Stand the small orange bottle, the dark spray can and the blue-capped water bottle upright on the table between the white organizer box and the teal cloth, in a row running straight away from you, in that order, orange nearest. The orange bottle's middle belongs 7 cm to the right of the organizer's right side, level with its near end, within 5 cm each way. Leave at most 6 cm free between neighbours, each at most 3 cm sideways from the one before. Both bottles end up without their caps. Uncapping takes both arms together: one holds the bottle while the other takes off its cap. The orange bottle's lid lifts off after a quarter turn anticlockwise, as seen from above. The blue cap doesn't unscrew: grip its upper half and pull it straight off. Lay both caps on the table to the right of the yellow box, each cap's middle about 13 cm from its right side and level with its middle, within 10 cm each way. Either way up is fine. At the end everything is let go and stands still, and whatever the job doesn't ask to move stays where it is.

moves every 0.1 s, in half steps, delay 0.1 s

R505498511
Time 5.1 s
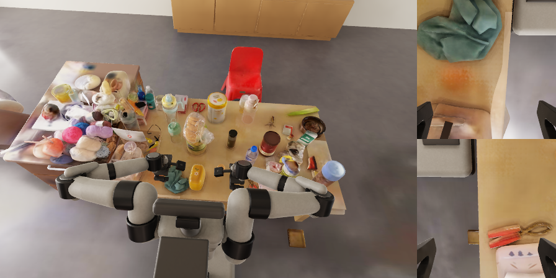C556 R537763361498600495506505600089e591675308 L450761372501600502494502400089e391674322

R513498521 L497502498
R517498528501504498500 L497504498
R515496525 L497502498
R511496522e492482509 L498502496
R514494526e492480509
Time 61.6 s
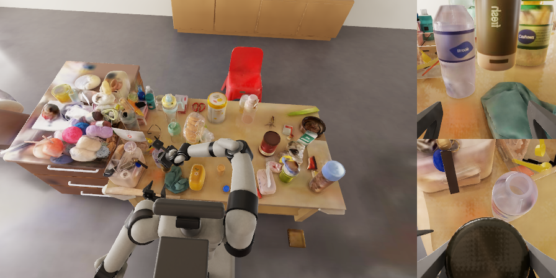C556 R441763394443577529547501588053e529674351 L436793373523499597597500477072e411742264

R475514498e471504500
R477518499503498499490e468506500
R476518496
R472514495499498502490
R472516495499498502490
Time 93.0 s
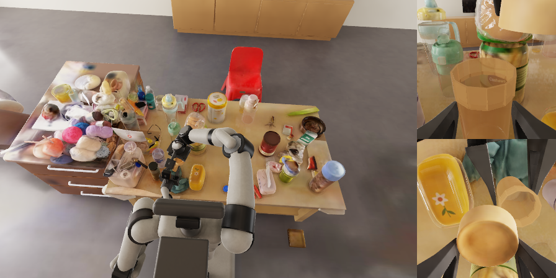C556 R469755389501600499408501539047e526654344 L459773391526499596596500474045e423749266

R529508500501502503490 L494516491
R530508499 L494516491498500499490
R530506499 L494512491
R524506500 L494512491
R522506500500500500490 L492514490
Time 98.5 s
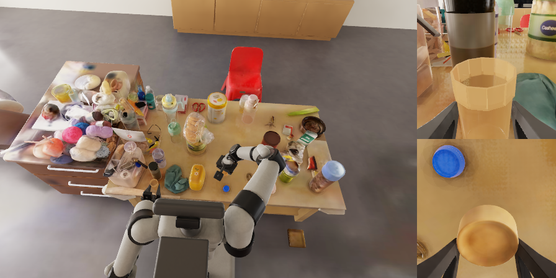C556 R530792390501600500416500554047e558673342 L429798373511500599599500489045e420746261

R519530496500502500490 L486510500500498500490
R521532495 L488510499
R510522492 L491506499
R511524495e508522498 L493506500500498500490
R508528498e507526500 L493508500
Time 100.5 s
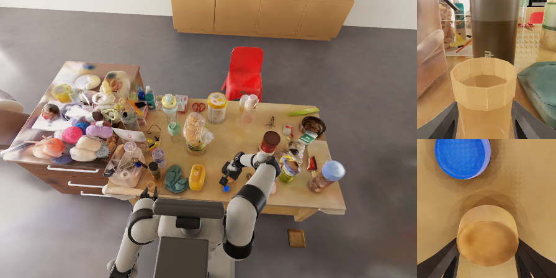C556 R539809389502600500417502556047e558687344 L424804372507500600600500493045e421748265

R494514498 L503506499
R496512499 L503508499
R494514498 L503510499
R494514498 L503508499
R492512497 L503506499
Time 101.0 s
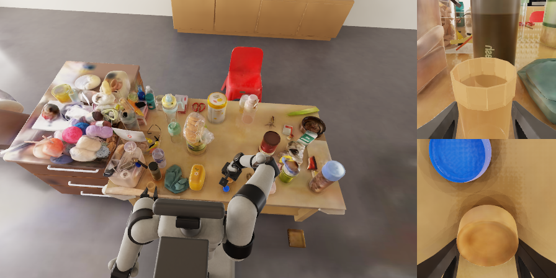C556 R539812389502600500417502556047e557689344 L424806373507500600600500493045e422749266

R492508497 L503504499
R494506498 L503504499
R496504499501500503522 L504504498500502500524
R496504499501498503522 L504504498500502500524
R496504499499498502520 L504504498500502500521
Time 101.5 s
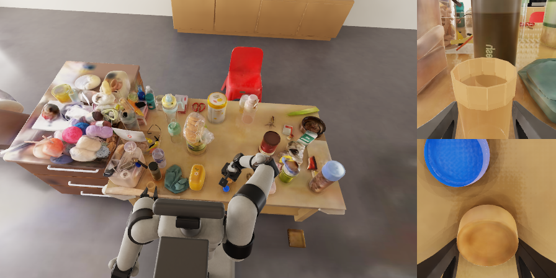C556 R538812389501600500417501556056e557690344 L424806373507500600600500493055e422749267

R498504499 L503502499500500500505
hold
hold
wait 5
R500484500 L500488490
R500468500 L498476482
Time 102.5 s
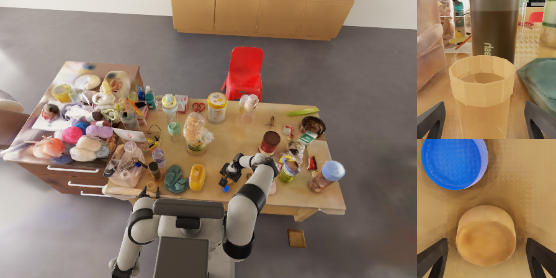C556 R538813389501600499417501555068e557689344 L425806373507499600600500493068e422749266

R498442499 L497454472
R508424506 L490444464
R513418506 L496434471
R511420505 L499438477
R509438501 L498450484
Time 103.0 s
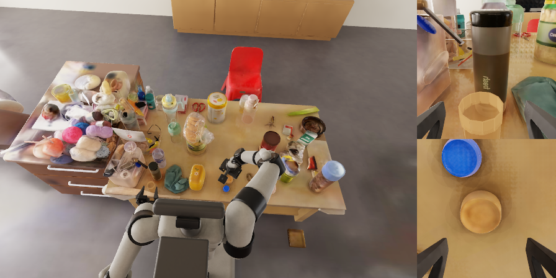C556 R536798389500600499416500555068e560679342 L424793367506499600600499494068e416741257

R508454498 L503462492499506502500
R508476496 L504478498
R505490496 L504492498
R503498495
R503498495
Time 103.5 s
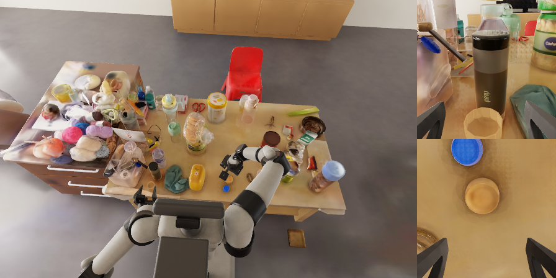C556 R537791390500600500416500555068e561672340 L424786366508499600600501492068e402733262

R503500495
R502498497
hold
hold
hold
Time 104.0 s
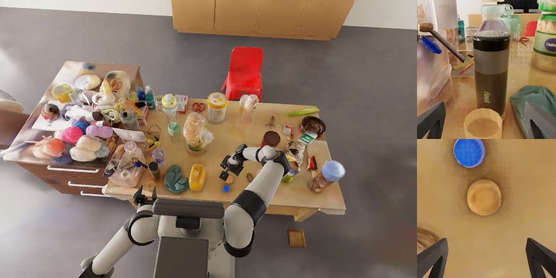C556 R537791389500600500417500555068e561672340 L424786366508499600600500492068e402733262

hold
hold
hold
hold
hold
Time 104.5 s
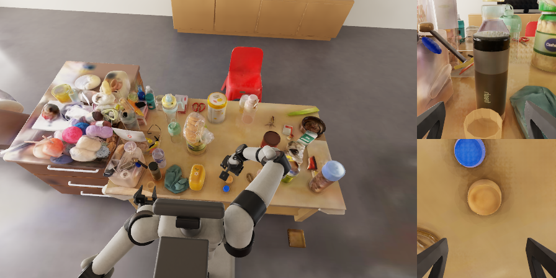C556 R537790389500600499417500555068e562672340 L424786366508499600600500492068e402733262

hold
hold
hold
hold
hold
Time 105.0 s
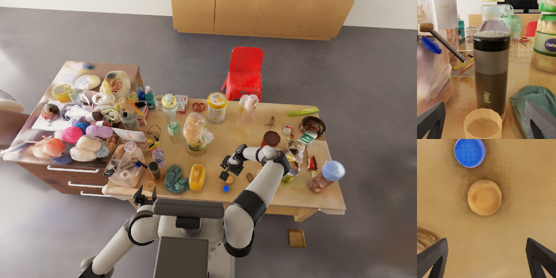C556 R537790389500600499417500555068e562672340 L424786366508499600600500492068e402733262

hold
hold
hold
hold
hold
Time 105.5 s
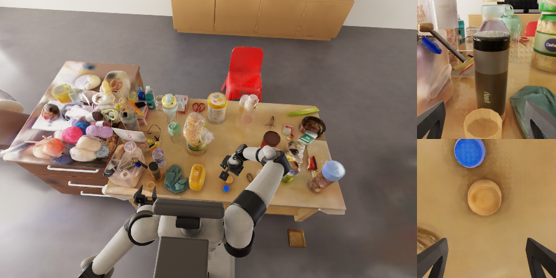C556 R537790389500600499417500555068e562672340 L424786366508499600600500492068e402733262

done
